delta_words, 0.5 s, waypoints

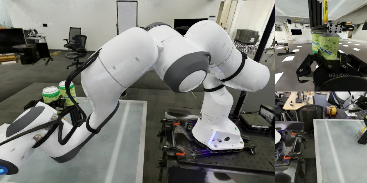R -363 339 572, -14 3 99, -99 -2 -14, 67. Camera 573, 1 47 88, 100 -1 0

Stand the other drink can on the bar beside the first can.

R right 1 up 3 away 2 tipaway 2 ccw 1 close 40
